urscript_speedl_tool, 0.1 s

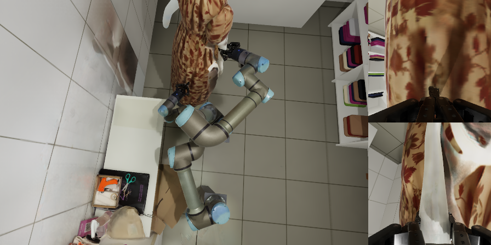R 237 1062 703, -58 47 66, -71 10 -70, 37. L 29 1344 582, 58 21 79, -81 0 59, 0. Camera 1454, 0 98 20, 100 0 0

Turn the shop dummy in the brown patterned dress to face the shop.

speedl(in_tool([0.009, 0.000, -0.004, 0.13, 0.01, 0.07]), a=5) # right
rq_move(255) # right
speedl(in_tool([-0.010, 0.070, 0.048, -0.12, 0.03, -0.04]), a=5) # left
rq_move(254) # left
